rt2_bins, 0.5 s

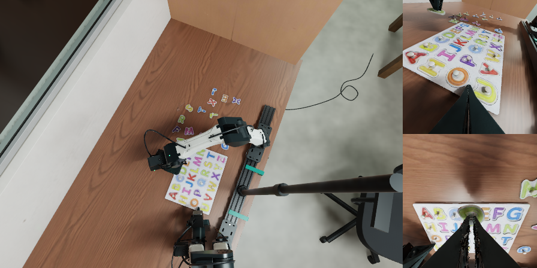R 336 19 73, 7 3 -100, 6 -100 -3, 8. L 155 165 19, 34 -81 -47, -89 -44 13, 0. Camera 166 119 1115, 11 -27 -96, -92 -39 0

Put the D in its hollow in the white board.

0 116 131 112 122 135 89 255 128 128 128 128 128 128 255
